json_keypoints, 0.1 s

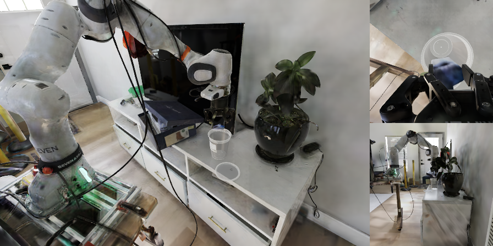R 502 -385 689, 2 2 -100, 39 -92 -1, 54. Camera -203 -629 1168, 73 45 -52, 48 -88 -9
{"arm": {"points": [500.3, -387.4, 809.3, 488.0, -351.1, 689.8, 516.8, -418.8, 688.9]}}

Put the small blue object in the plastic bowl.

{"arm": {"points": [506.7, -391.7, 812.4, 503.5, -374.2, 692.6, 516.5, -404.4, 692.3]}}
